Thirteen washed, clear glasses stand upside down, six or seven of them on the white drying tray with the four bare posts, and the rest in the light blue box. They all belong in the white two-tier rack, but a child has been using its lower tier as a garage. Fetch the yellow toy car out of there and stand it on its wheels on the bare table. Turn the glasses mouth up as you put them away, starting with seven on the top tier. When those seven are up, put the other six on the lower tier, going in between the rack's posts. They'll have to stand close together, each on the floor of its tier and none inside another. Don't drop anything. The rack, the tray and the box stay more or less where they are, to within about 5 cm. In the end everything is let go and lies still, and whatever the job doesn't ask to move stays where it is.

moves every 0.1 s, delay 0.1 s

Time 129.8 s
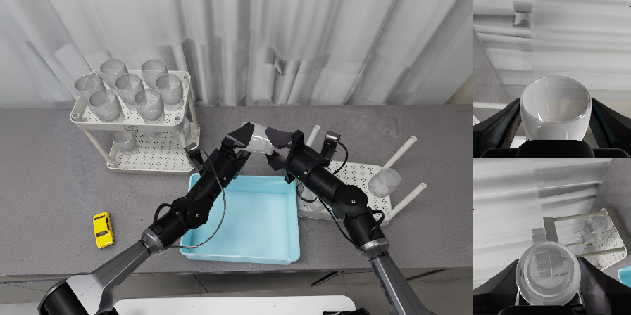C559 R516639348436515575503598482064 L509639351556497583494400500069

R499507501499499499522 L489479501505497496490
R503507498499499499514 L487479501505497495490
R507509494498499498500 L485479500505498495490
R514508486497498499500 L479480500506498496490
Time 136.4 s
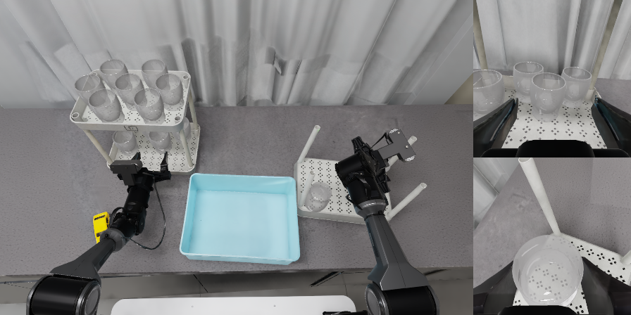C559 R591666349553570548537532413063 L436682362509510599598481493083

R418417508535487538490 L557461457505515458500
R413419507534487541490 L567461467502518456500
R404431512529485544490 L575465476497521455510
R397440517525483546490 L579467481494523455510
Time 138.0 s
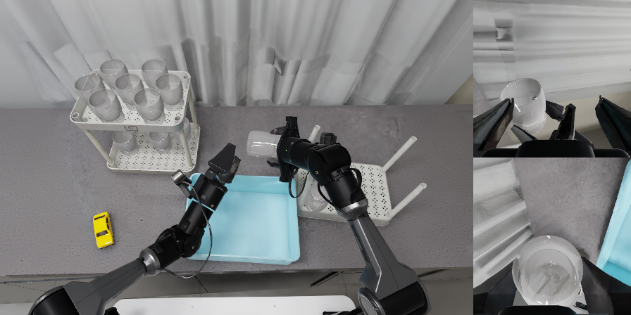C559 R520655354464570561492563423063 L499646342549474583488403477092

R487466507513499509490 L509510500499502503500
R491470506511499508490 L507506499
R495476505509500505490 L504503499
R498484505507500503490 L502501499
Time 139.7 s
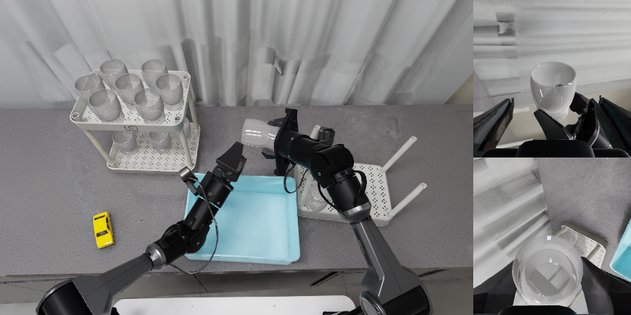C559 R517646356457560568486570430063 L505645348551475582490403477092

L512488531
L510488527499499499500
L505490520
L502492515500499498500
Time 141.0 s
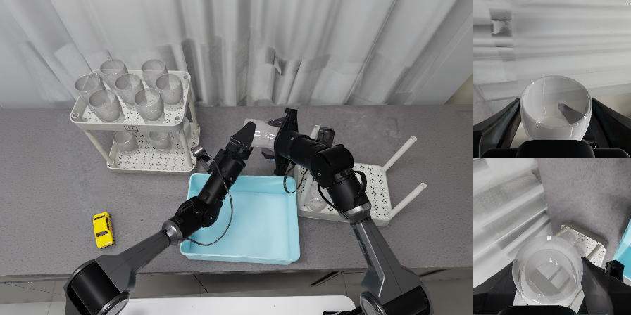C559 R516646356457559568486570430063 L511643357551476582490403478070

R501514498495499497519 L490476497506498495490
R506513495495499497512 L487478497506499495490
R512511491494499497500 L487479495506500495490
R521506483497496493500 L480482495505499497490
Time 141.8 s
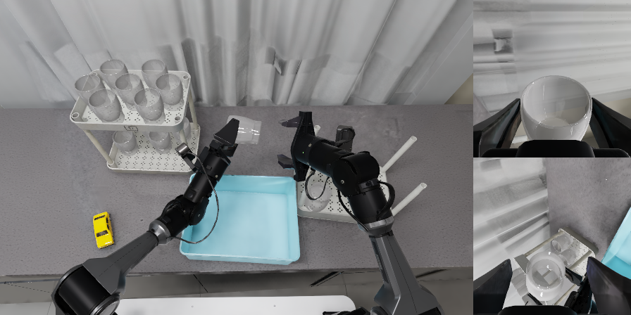C559 R527639347459558570512580441081 L496643359546476586495403476070

R523499468523463451500 L442511472510488531490
R521512470521462450500 L440522464511487543490
R520521472519462450500 L439531463511487550490
R520533475515461451516 L434537473508484552490
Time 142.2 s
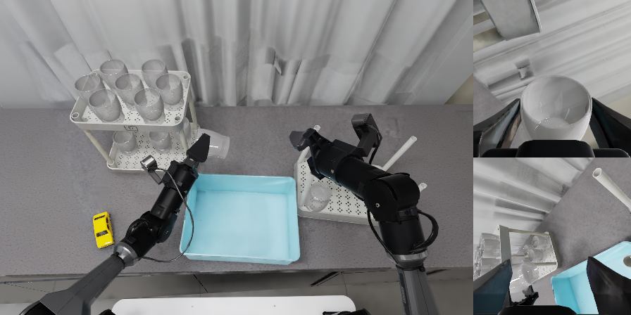C559 R538634334461557573577564491085 L471651347541489591546417469069

R520541477512461452516 L430539484506482552490
R521551480508461455508 L428543498502481549490
R521557483506461459500 L427546507498481546490
R522566490502462466500 L430550515493482543490
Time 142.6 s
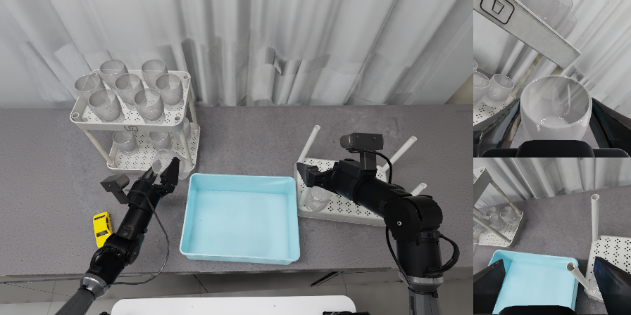C559 R548646327465564569593514534096 L445665345522506597588456483069

R522572495499463472500 L431553518489483540490
R524576507496470485500 L437551520487486535490
R525577515494477497500 L442551521485488530490
R517565517491485507500 L459541517487492521490
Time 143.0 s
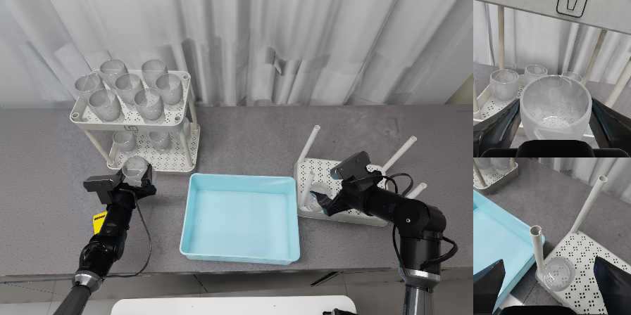C559 R558663328464570562580489559096 L425678349502523597599488500069

R509551514491491512500 L473528513491496514490
R498531506492495512500 L488513510496498506490
R491520501492496512500 L496505508
R487514497492496512500 L500503507
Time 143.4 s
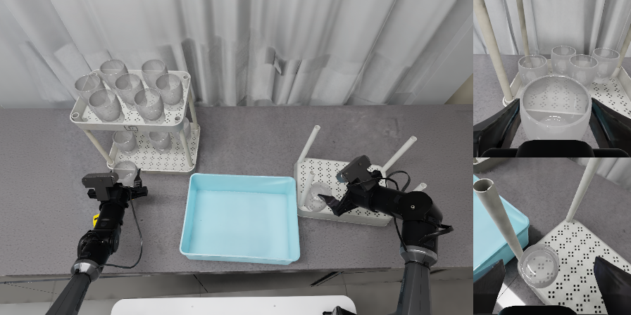C559 R564672333461570560578490562096 L418684350496530595600500504069

R486514496491496512500 L501503507
R486514496491496512500 L502503506
R486514496491496512500 L502503506
R487511495492496510500 L501501505
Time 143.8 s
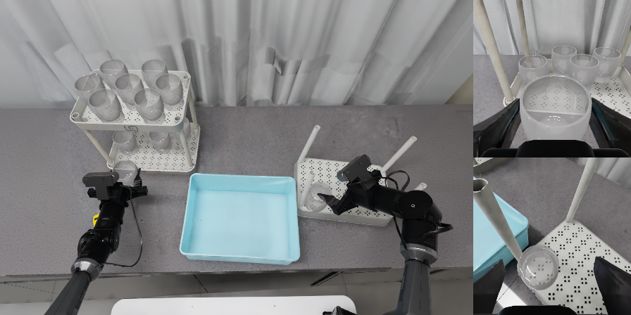C559 R563674333458570558578495562096 L417685351495531595600501505069

R489507494494497507500 L501500503
R493503495497498504500 L502499502
R496501496498498502500 L502498501
R497501497 L502498501
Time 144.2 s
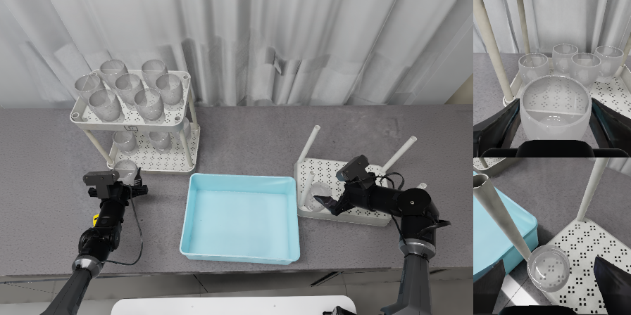C559 R561676332453570554577502564096 L417686352495531595600500505069

R499500499 L501498501
hold
hold
hold
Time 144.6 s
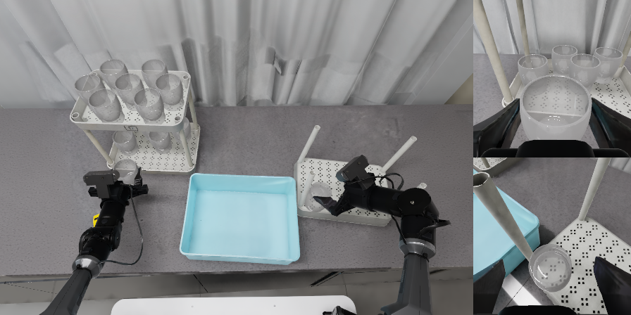C559 R560676332453570553576503564096 L417685352495531595600500505069

hold
R501508502 L501497509
R501516503502500499500 L501495518502500499490
R498528503 L502492535503501499490
R497535505 L502491547504501498490
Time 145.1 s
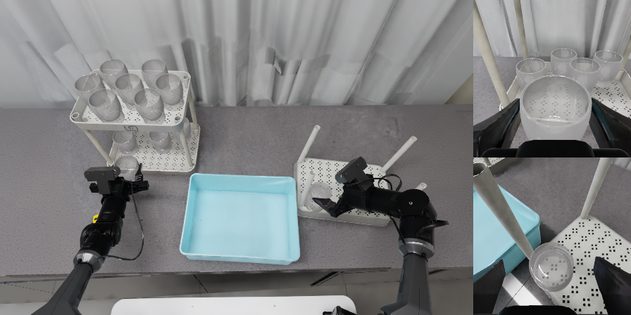C559 R560681332452570553576503565096 L418684360496529596600499504069

R494533506500500500500 L502497549503501499490
R493528507 L502503546503501499490
R494520505 L499515532501500500490
R494515503 L497522521499500500490
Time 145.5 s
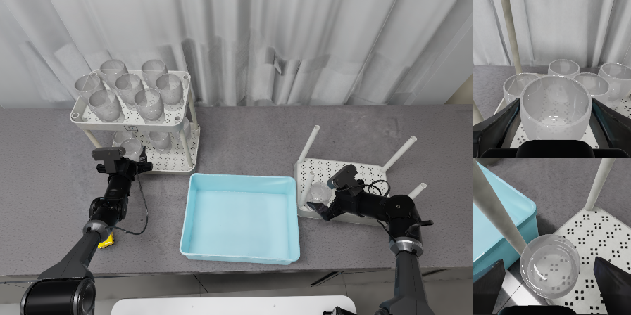C559 R558690333452570553576503565096 L418688374497528596600499504069

R496509501 L497524509
R497505500 L497522502500499500490
R499502500500499500460 L497514499
R500500499500499500460 L497510496501500500490
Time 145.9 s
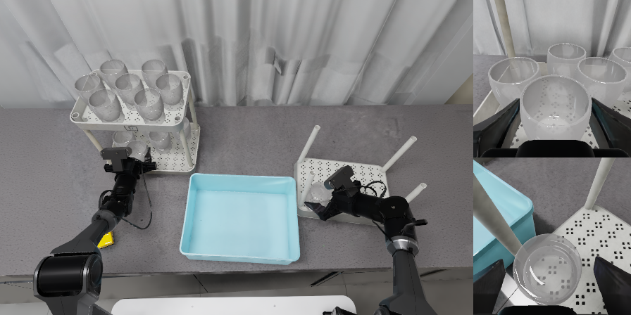C559 R558691334452570554576503565082 L417698377497531595600498504069

R500500499500499499470 L498503495500500500515
R501500499500500499489 L498502494499500500515
R501499499500500500490 L498508487494499500509
R501499499500499500490 L497515480490499499500
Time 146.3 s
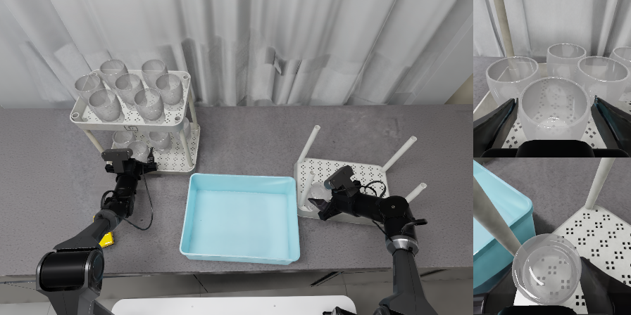C559 R558691335452570553576503565062 L418698378498528596600499503083

R502491499 L496513471490498499500
R502483499500500501490 L496508464491498499500
R504474499 L501500457494498496500
R504468500502501501490 L504495452496497492500
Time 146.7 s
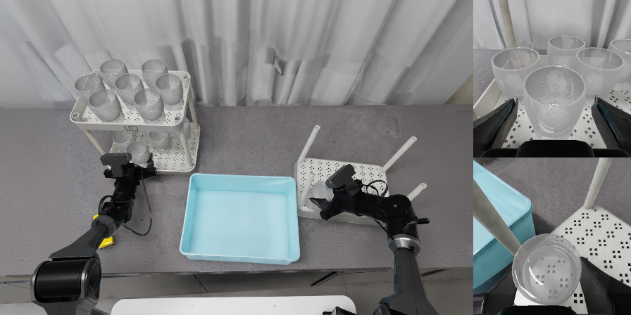C559 R559689335452570553576504565062 L418697370497532595600498504083

R513455502504505501490 L517487450498497483500
R520444505507509501490 L528482451500498476500
R524423512512517507490 L543476458501500467500
R523409519515523513490 L553474464502503463500
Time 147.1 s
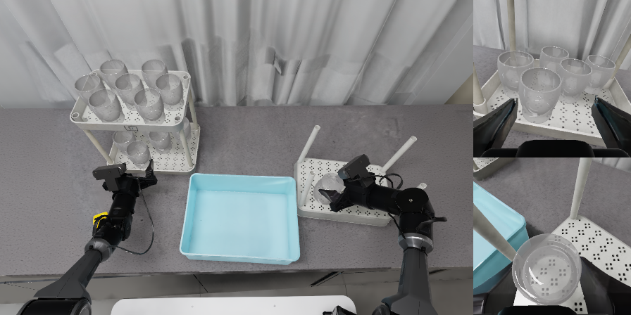C559 R566675337455567559582503558062 L427685357502525597597475504083

R509397527517526524490 L560471472502506460500
R495389533518526533490 L563469478501508459500
R470397536514522544490 L565470483500510459500
R452405538510517552490 L566468487500511459500
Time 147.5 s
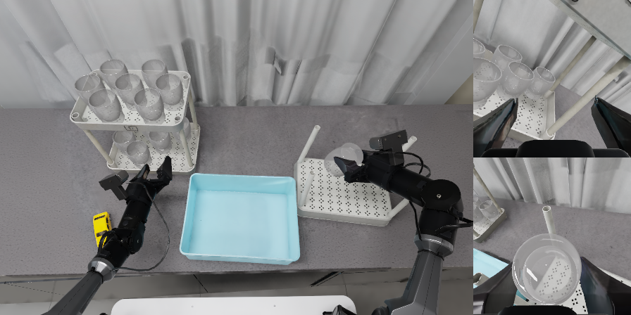C559 R565645347457545578590525535062 L449671351518512598575434494083

R434434540501510556490 L567466490500511459510
R427456541495507558490 L569466492499512459510
R423481537488507556490 L571472496497512459505
R422497532483507553490 L573478498496512460500
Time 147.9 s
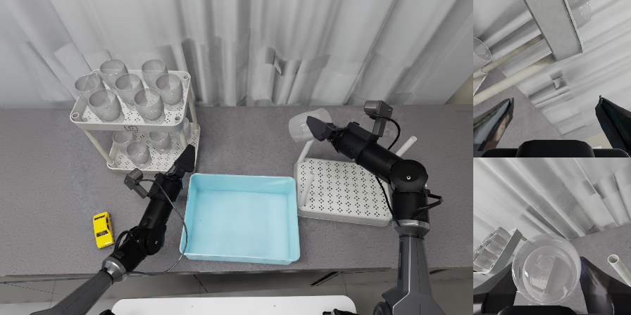C559 R538634360442522578560576523062 L472654350531494595533407483092

R427515518478508547490 L569486500496510465500
R432525506475508542490 L564490500496509469500
R452518496481507530490 L548497500497508479500
R468507491488505519490 L535501499498507487500
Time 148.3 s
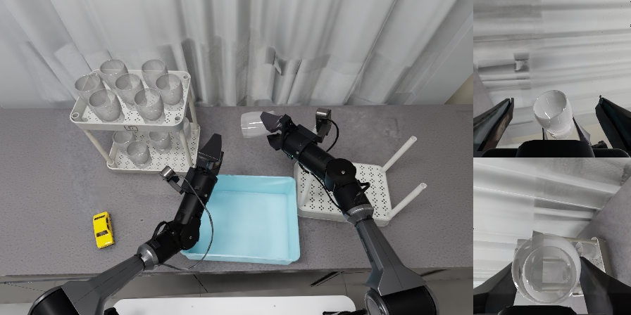C559 R511649365438520576518598489062 L493647351533481592492402482092

R487489490497503509490 L521505498498505496500
R497477491503501503490 L513506497498504501500
R500472490507499501490 L508507496498504503500
R500472489508499499490 L507507496498504504500
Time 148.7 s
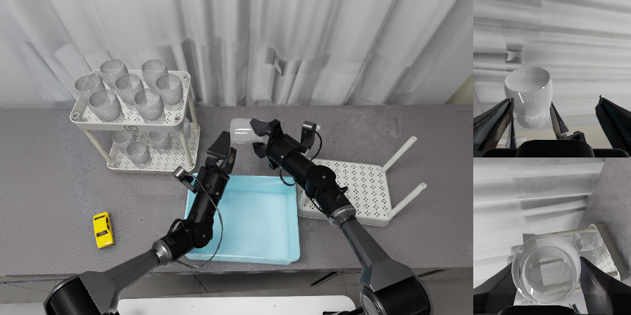C559 R509653366440522577509597479062 L496647352532479592485403483092

R500472490509498498490 L508507496499504504500
R500473489508498498490 L508508496499504504500
R499475490508498498490 L508507496499504504500
R499479492506498499490 L506508497498503504500
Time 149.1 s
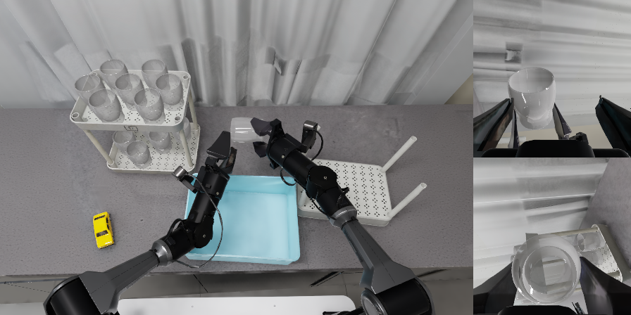C559 R509649364440519578509598484062 L497647351534479592486403483092

R498487495504499499490 L504507498498502503500
R498495497 L502505499
R498500499
hold
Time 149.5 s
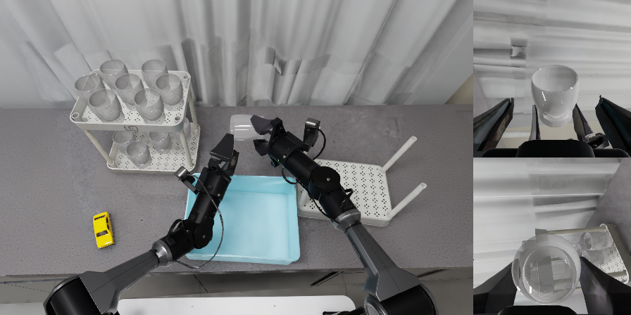C559 R509646363439517578510599486062 L498649351536481591487402485092

hold
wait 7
L501498507
L503497515499500499500
L505493524499499497500
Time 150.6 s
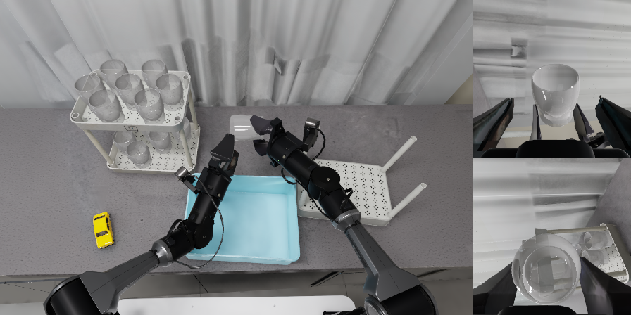C559 R509646363439517578510599486062 L499648352536481591487402485092

L507492530499499497500
L507493529499499497500
L505493526498499497500
L503494520499499497500
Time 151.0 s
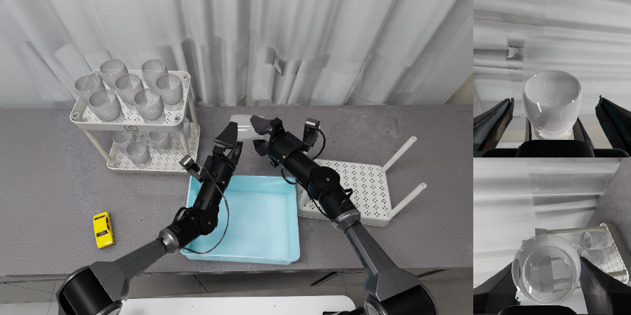C559 R509646363439517578510599486062 L501646360535481592486402486092

L501495515499499497500
L499497510
L498498507
L497498506500499498469
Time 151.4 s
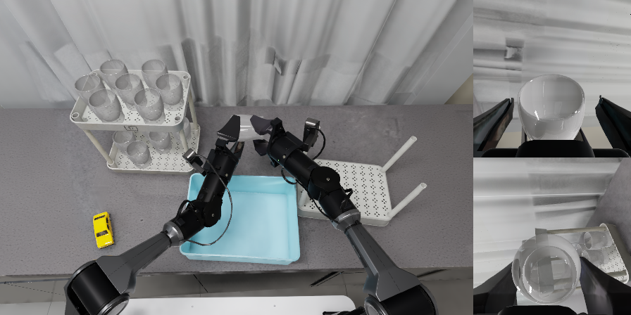C559 R509646363439517578510599486062 L502645362535481592485402486092

L497498505500499498469
L497498504500499498482
L497495502500499498492
L497496502500499499492
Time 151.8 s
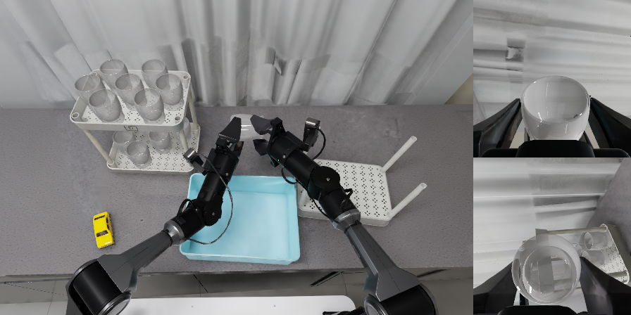C559 R509646363440517578510599486062 L502646363535482592485402487070

L497496502501499499492
R499505500499499499520 L494488500503499497490
R498510501499499498520 L491479499506498496490
R501509499498499499513 L488480498506498496490
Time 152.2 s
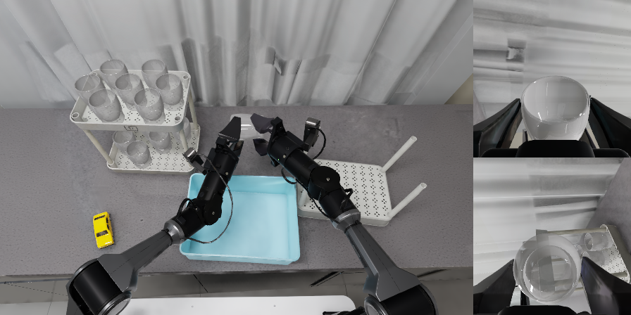C559 R509646363440517578510599487080 L501646364534482592484402487070

R505509498 L487481495506499497490
R510508495 L481484494506499499490
R515508493 L476486493506498501490
R518506491 L467487488507497506490
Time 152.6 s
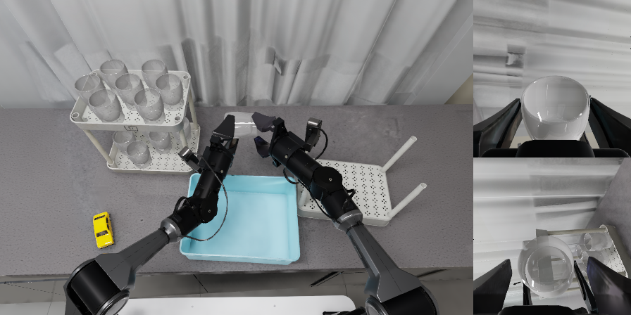C559 R511645362440517578511599487081 L496647366532482593484402486070

R520506490497501499500 L460487484508496511490
R521499489499503500500 L456495468509498524490
R522492489501504500500 L456504454510499536490
R521478491504505501500 L451516448510498550490
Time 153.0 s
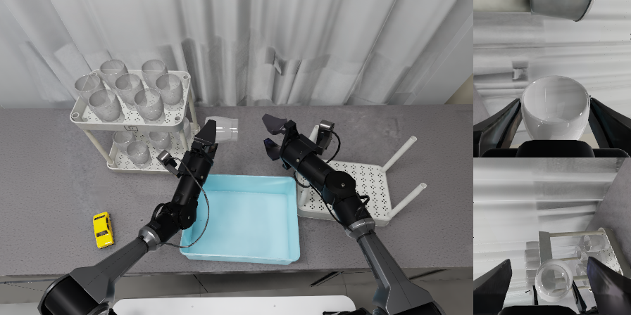C559 R518640358442514580511599490081 L479649356535487593514403481070

R521468494507506502500 L446524451510496557490
R510459497509504504500 L437529468509492560490
R501451500511503505500 L431531485509488560490
R493456504510501505500 L433540502506487560490
